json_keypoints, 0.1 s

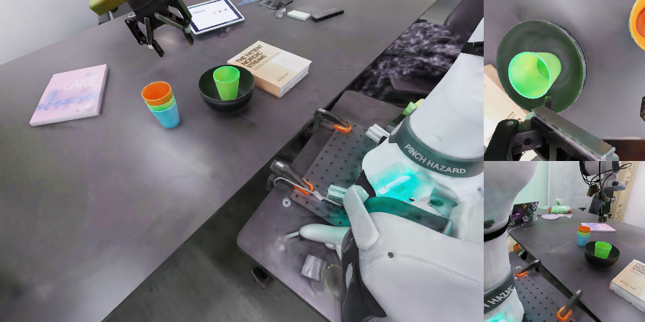R 592 71 187, -24 -19 -95, 74 59 -31, 89. Camera 107 370 472, 38 -39 -84, -77 -63 -5
{"arm": {"points": [621.4, 94.0, 301.3, 551.5, 39.2, 203.9, 632.6, 103.7, 170.4]}}

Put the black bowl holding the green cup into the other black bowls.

{"arm": {"points": [620.9, 92.5, 301.6, 551.4, 37.9, 203.9, 632.3, 102.9, 170.7]}}
